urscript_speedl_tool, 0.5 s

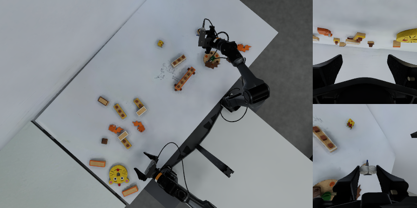R 249 1193 423, -40 75 53, 6 -55 83, 45. L -91 1249 -276, -74 46 49, -52 7 -85, 100. Camera 1340, 0 100 4, 100 0 0

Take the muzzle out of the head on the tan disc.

speedl(in_tool([-0.062, 0.065, 0.023, -0.26, 0.00, 0.61]), a=5) # right
rq_move(255) # right
speedl(in_tool([0.000, 0.000, 0.000, 0.00, 0.00, 0.00]), a=5) # left
rq_move(0) # left
